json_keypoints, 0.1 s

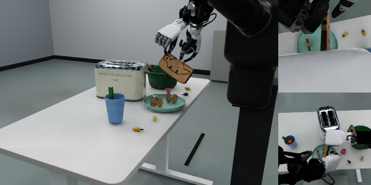R 363 -13 195, -19 30 -94, 20 95 26, 10, tips -45 126 182, -48 161 201, -49 123 148, -68 130 137, -88 137 128. L 278 7 183, 30 33 -89, -15 -91 -39, 32, tips 36 111 189, 39 178 200, 43 125 148, 65 130 141, 85 134 133. Camera -102 1095 403, 46 -83 -31, -88 -48 0
{"right": {"points": [385.8, -48.9, 307.5, 360.2, -27.3, 191.3, 366.1, 0.9, 199.1], "thumb": [-44.6, 126.4, 181.6], "index": [-48.3, 161.0, 201.0], "middle": [-49.1, 123.2, 148.2], "ring": [-68.2, 129.7, 137.5], "little": [-87.5, 136.7, 127.9]}, "left": {"points": [241.6, -32.8, 290.7, 274.0, -16.8, 173.4, 281.6, 30.2, 193.3], "thumb": [36.3, 110.7, 189.3], "index": [38.8, 178.4, 200.4], "middle": [43.4, 125.2, 147.9], "ring": [64.7, 130.3, 140.7], "little": [85.5, 134.3, 133.1]}}

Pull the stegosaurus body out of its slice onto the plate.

{"right": {"points": [385.8, -49.0, 307.5, 361.2, -22.5, 192.6, 365.1, -3.6, 197.9], "thumb": [-44.6, 126.6, 181.5], "index": [-48.3, 160.8, 201.0]}, "left": {"points": [251.1, -31.1, 282.6, 282.7, -17.7, 164.0, 291.2, 35.0, 186.3], "index": [38.9, 177.8, 200.4]}}
